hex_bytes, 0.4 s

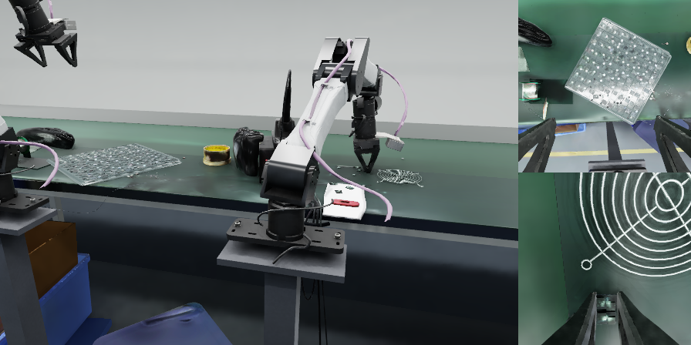R 309 323 1012, 14 99 -4, -21 -1 -98, 18. L -524 37 1013, 13 89 44, 97 -2 -26, 90. Camera 337, 0 32 95, 100 0 0

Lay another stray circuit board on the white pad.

83583565086D827791F48800800800800800800000
